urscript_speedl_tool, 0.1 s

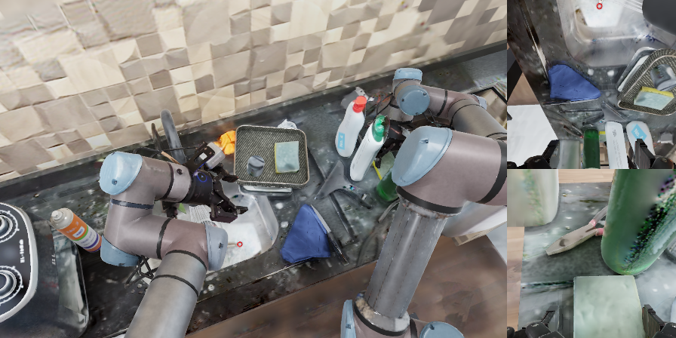R 463 989 585, 1 85 -52, -98 -9 -16, 88. L -34 729 354, 67 71 21, -28 -2 96, 80. Camera 1025, 0 86 50, 100 0 0

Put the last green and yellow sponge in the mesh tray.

speedl(in_tool([0.001, -0.004, -0.004, 0.07, 0.01, -0.01]), a=5) # right
rq_move(13) # right
speedl(in_tool([0.000, 0.000, 0.000, 0.00, 0.00, 0.00]), a=5) # left
rq_move(21) # left
